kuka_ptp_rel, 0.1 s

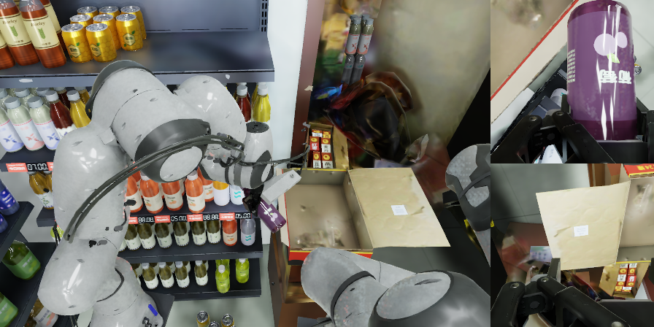R joints -13 -52 -41 -161 -15 137 -42, 289 -540 402, 47 2 -88, -4 100 0, 89. L joints -84 19 43 -139 -35 154 -65, 393 -34 170, 3 -8 -100, -79 61 -7, 59. Camera -314 -95 1022, 73 12 -68, 17 -99 0

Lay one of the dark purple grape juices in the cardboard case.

L: PTP_REL {A1 1.11, A2 4.49, A3 -0.50, A4 5.72, A5 -1.98, A6 -0.79, A7 -4.59}
L: GRIP(20.3)
